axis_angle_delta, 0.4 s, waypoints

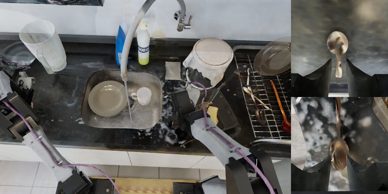R 305 -141 56, 58 -9 -81, -26 -96 -7, 27. L 316 567 15, -1 0 -100, 0 -100 0, 24. Camera -32 0 849, 48 1 -88, 4 -100 1

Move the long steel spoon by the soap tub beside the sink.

right position: 3.9 -0.1 -0.4; rotation: -0.84 0.44 0.33 8.1; gripper: 2.6
left position: 0.0 -0.1 0.0; rotation: -0.90 -0.44 0.01 0.2; gripper: 2.5
